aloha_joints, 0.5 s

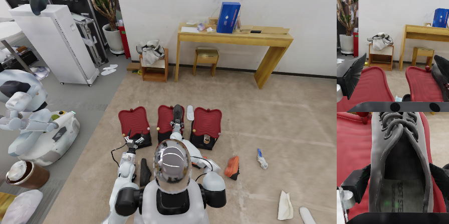R joints -26 74 -16 83 52 -18 54, 713 -123 405, 91 -16 -39, -19 -98 -4, 79. L joints 82 -64 -34 -124 -30 -4 0, 500 235 597, 96 -18 19, -20 -98 7, 94. Camera -128 24 1557, 64 -4 -77, -7 -100 0
[1.426, -1.122, -0.593, -2.172, -0.517, -0.066, -0.005, 1.00, -0.457, 1.293, -0.271, 1.447, 0.903, -0.306, 0.948, 0.85]

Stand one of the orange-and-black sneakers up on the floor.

[1.426, -1.122, -0.593, -2.172, -0.517, -0.066, -0.005, 1.00, -0.439, 1.281, -0.293, 1.446, 0.919, -0.295, 0.948, 1.00]
